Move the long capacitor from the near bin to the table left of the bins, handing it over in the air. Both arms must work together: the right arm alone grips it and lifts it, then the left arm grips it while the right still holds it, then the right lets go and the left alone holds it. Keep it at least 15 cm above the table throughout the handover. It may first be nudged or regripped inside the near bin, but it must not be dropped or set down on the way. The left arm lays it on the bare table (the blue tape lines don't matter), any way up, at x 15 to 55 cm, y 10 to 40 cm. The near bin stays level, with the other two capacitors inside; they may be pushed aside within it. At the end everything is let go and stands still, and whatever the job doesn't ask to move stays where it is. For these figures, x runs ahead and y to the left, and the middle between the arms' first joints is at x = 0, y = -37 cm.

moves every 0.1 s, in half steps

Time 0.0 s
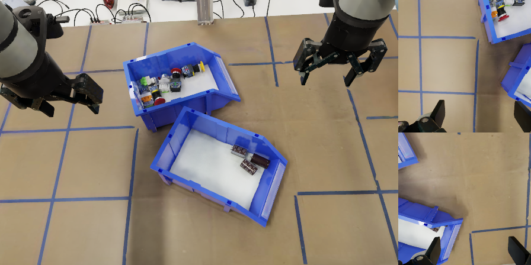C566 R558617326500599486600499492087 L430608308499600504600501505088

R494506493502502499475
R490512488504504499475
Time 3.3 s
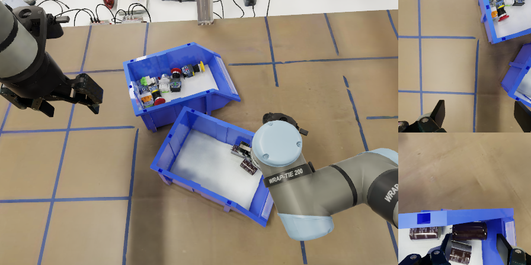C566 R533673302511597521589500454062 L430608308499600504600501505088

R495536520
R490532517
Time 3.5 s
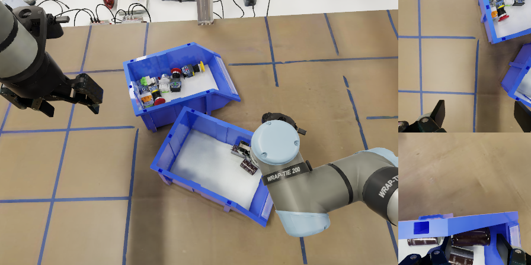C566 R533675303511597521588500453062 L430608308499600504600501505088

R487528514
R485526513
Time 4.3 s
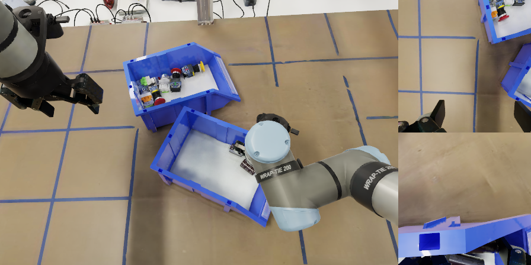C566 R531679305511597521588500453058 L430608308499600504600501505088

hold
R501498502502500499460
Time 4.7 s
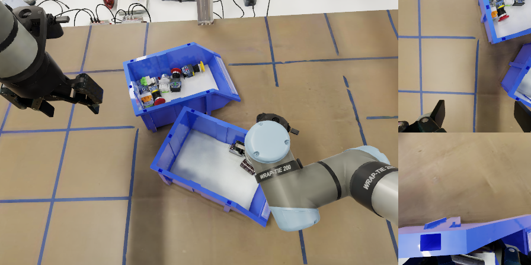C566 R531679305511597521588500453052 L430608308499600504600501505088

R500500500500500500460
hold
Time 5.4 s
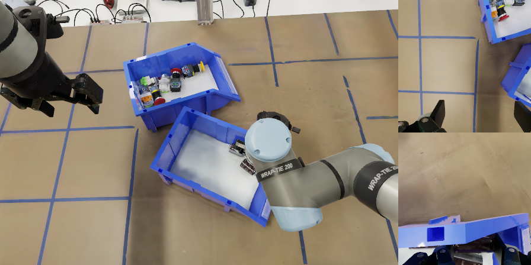C566 R531675305511597521589500453052 L430608308499600504600501505088

R490372486488500508490
R485338483484496511490
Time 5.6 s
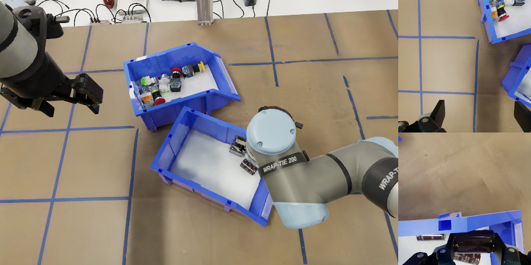C566 R530669304510598518589500454052 L430608308499600504600501505088

R482312482483490513490
R468324488497466518490
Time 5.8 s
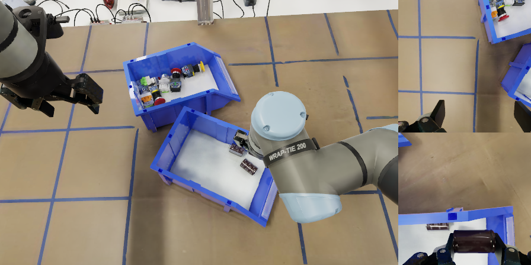C566 R529658303507599515589500455052 L430608308499600504600501505088

R453344495508444521490
R440382502523422523490
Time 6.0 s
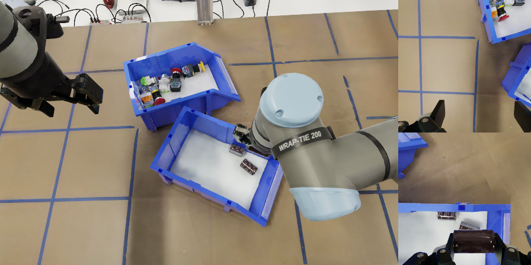C566 R526648303501599516593504464052 L430608308499600504600501505088

R432414509532410524490
R427436512538402525490 L508502500501500496473
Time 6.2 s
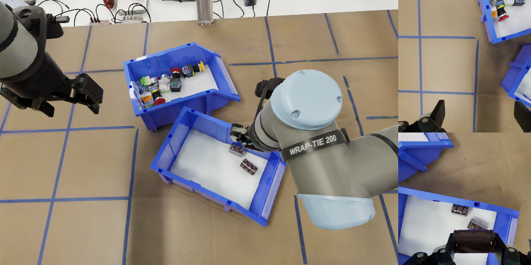C566 R522643303493598521598511482052 L430608308499600504600501505088

R425450515542398523490 L519504501500500492473
R423456515544396525490 L544508502500502479473
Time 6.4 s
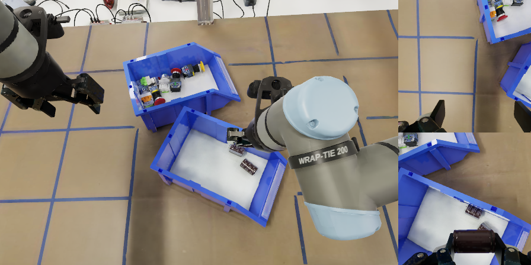C566 R518640304483595526598517505052 L431608308501600504600499505082

R423460515544396525490 L567512502499502467490
R423460515544396525490 L594518502500502454484
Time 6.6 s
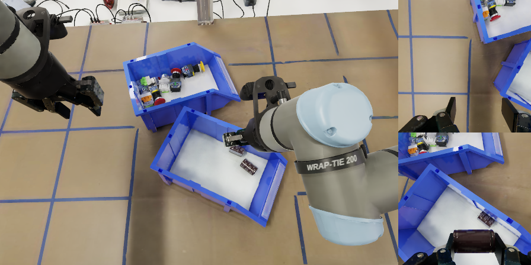C566 R513638305472591530594520527052 L434608308507600504600493504061

R423460515544396525490 L613522503499504444500
R423460515545396527490 L626524504499504438500
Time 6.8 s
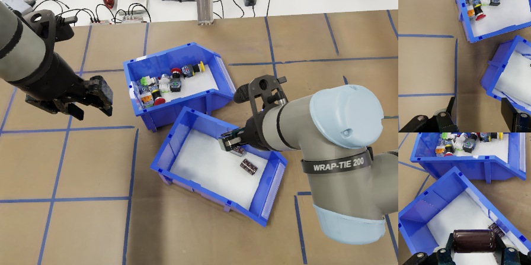C566 R508635306460587530584522549052 L441610308518598504598482504061

R423460515545396527490 L632524504498504434500
R425462513543396527490 L636524503500504434500
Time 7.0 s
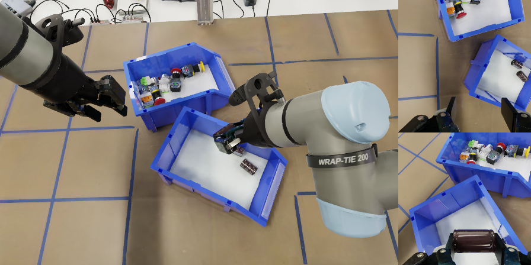C566 R504633307449582527570521568052 L449611308531595503595469503061

R425462513543396527490 L636522503499504432500
R427462514543398525490 L638522504499504432500
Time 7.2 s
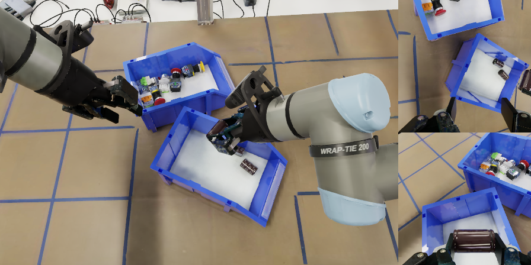C566 R499631307439576522552517583052 L457613308544590503590456502061

R429462514541398526490 L638522504499504432500
R437466512536410523490 L630520505498504436500
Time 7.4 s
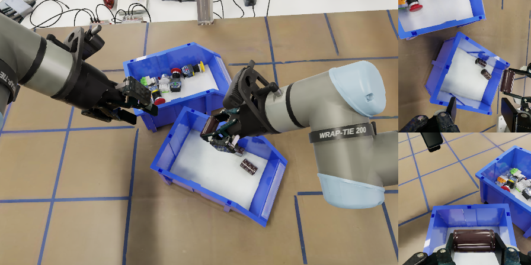C566 R495629308432572514532512594052 L466614309557582502582443501061

R445470511533420520490 L623520502499502438500
R457476510525440516490 L600516501498502451500
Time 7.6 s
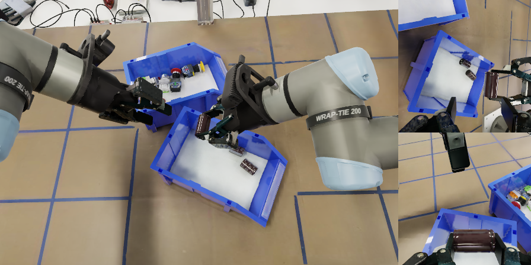C566 R491627308427568506515506599052 L473615309567574502574433501061

R469482507518454513490 L579512500499502461500
R481488505511472509490 L550508500499502475500
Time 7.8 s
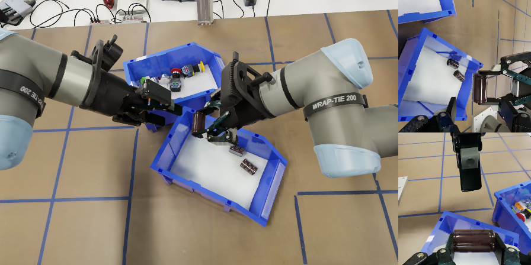C566 R489626309425566502504502600052 L479616309573568502568427501061

R488492503505482505490 L529504500500502485500
R494494502503492503490 L516502499500500492500
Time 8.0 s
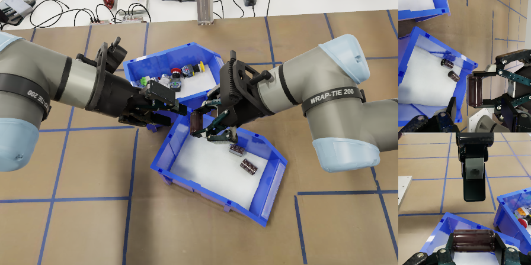C566 R488626309424565499500501600052 L481616309576565501565424501061

R497496503 L508502500
R499496502 L504502499
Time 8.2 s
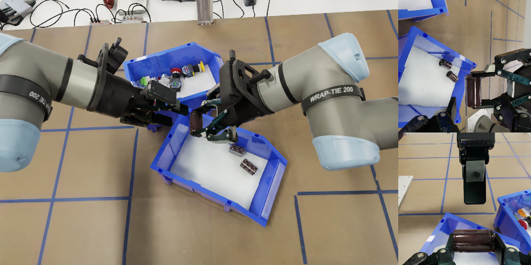C566 R488626309424565499499500600052 L481616309576565501565424501061

hold
hold
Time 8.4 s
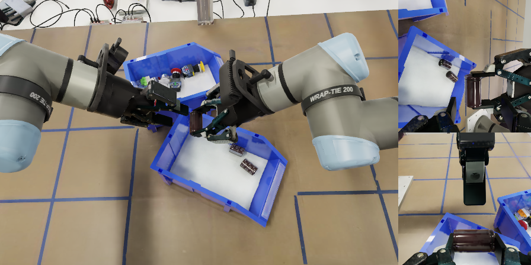C566 R488625309423564499499500600052 L481617309577564501564423501061

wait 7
L507504502
L511510503
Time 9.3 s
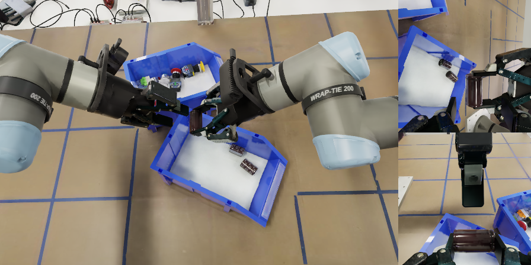C566 R488625309423564499499500600052 L481617309577564502564423501061

L526524505
L539536506
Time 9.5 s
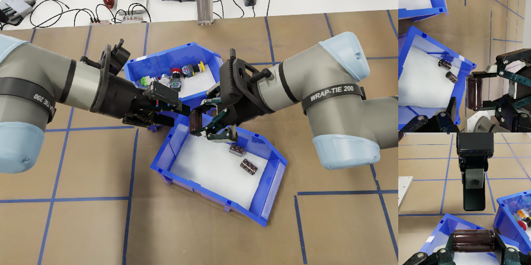C566 R488625309423564499499500600052 L483618309577564502564423501061

L545540506
L547542503
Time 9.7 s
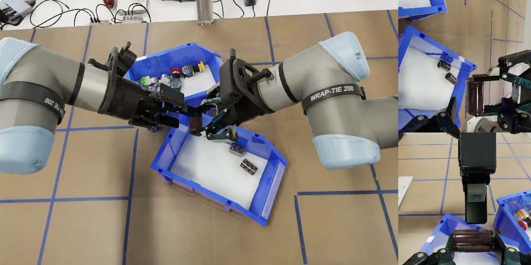C566 R488625309423564499499500600052 L485620310577564502564423501061

L542536503
L537532500
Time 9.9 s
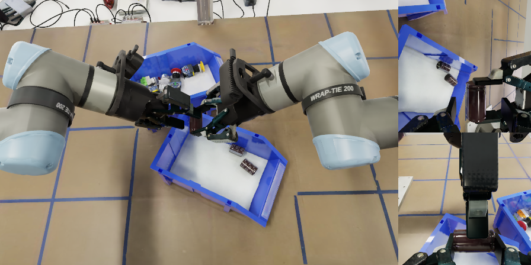C566 R488625309423564499499500600052 L488622310577564502564423501061

L527522501500502500460
L516514499500502500460
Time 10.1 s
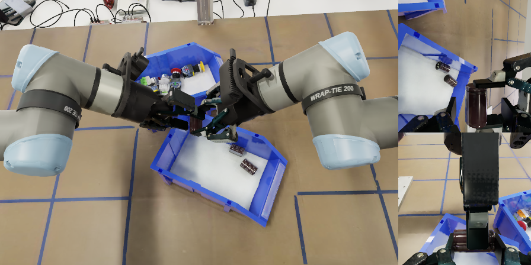C566 R488625309423564499499500600052 L490624310577564502564423501061

L510508499500502500460
L506504498
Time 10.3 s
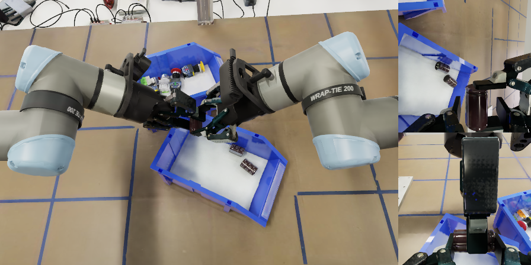C566 R488625309423564499499500600052 L490624310577564501564423501042

L504504499500500500460
L502502499500500500466
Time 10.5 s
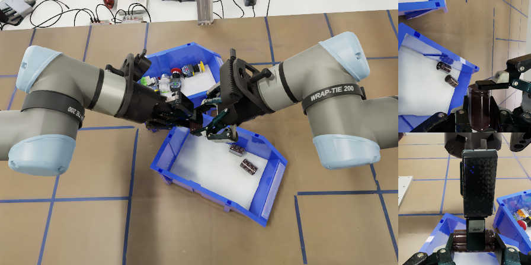C566 R488625309423564499499500600052 L490625310576565501565424501028

L498500501499500498473
L498500501499500498473
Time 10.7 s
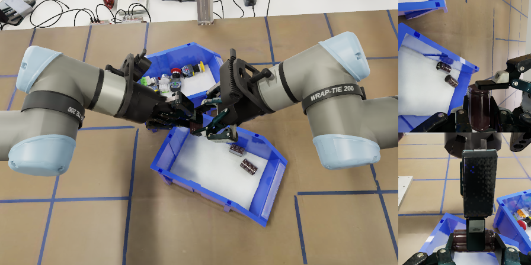C566 R488625309423564499499500600052 L490625310576565501565424501028

R499500498500500500536 L498500501500500500473
R499500498500500500536
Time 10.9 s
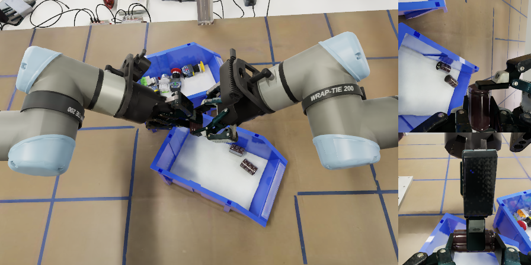C566 R488625309423564499499500600052 L490625310576564501564424501028

R508494498500500500536
R516486499500500500536
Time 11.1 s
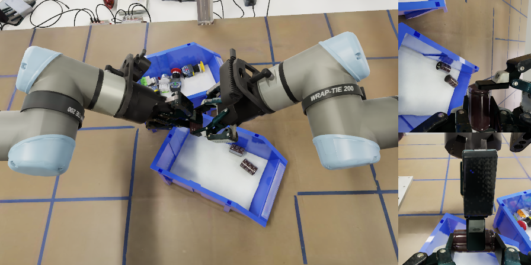C566 R488625309423564499499500600059 L490625310576565501565424501028

R537468500500500500535 L490500501
R558450500500500500521 L480500502499500502490
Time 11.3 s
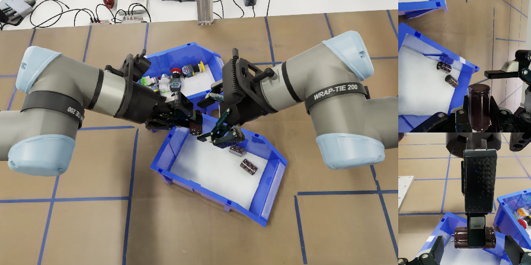C566 R490624309424564499499501600083 L489625310576565501565424501028

R573434502502500499507 L450498500500500508490
R582426502 L421498500499500513490
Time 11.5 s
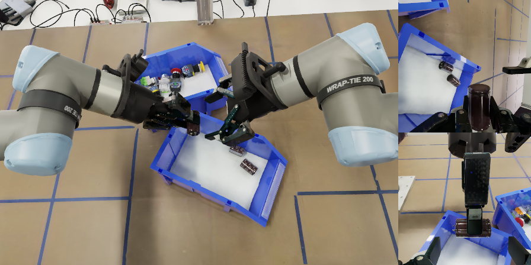C566 R494621309424565499499501600087 L487625310575566501566425501028

R573432502 L380502495500500521490
R563442501 L347506489500500529490
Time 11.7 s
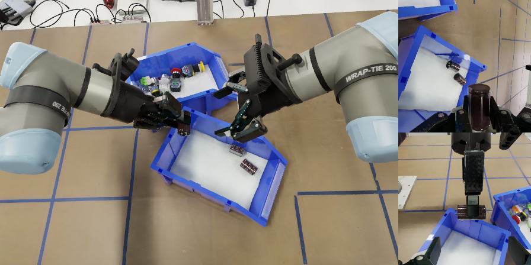C566 R499617309424565499499500600087 L481625310573569501569427501028

R542460501 L318514483500500537490
R527474501 L298518478500500544490
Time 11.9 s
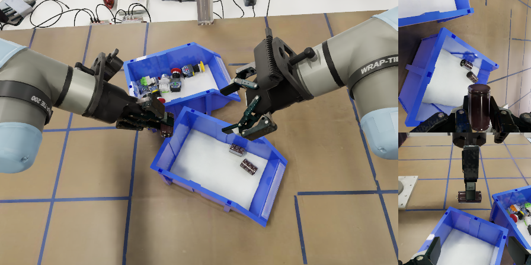C566 R502614309424565499499500600087 L470626309568574501574432501028

R515484500 L287522475499500546490
R506490500 L280524473499502548490
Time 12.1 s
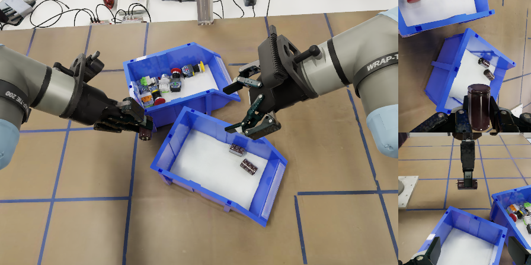C566 R503613309424565499499500600087 L458628308560580501580440501028

R502492501 L278524472499502548490
R501494502 L277524470499502548490
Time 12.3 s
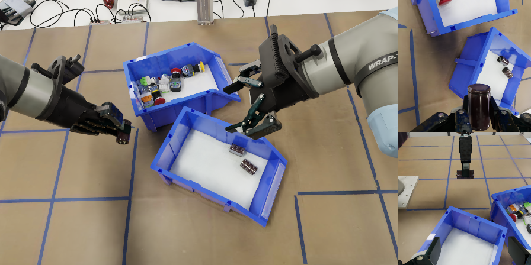C566 R503613309424565499499500600087 L444629306552586501586448501028

R501494502 L277524470500500550490
R500496500 L277524470500500550490
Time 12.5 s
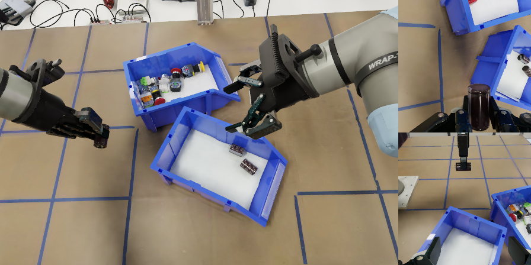C566 R503613309424565499499500600087 L431631305542591501591458501028

R500496500 L277526470498500551490
R500496500 L277530470497500549490
